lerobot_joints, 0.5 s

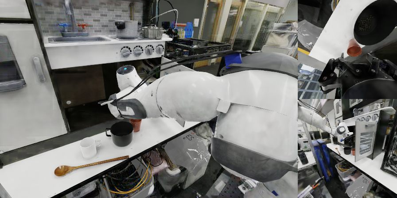R joints 77 55 -70 -107 41 132 46, 653 137 48, 23 -31 -92, 80 60 0, 87. Camera 100 539 540, 65 -59 -49, -66 -75 4
{"j1.pos": 77.5, "j2.pos": 55.3, "j3.pos": -69.6, "j4.pos": -106.8, "j5.pos": 41.4, "j6.pos": 132.3, "j7.pos": 45.9, "grip.pos": 99}

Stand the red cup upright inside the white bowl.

{"j1.pos": 75.9, "j2.pos": 55.4, "j3.pos": -68.6, "j4.pos": -105.4, "j5.pos": 40.1, "j6.pos": 131.5, "j7.pos": 47.3, "grip.pos": 100}
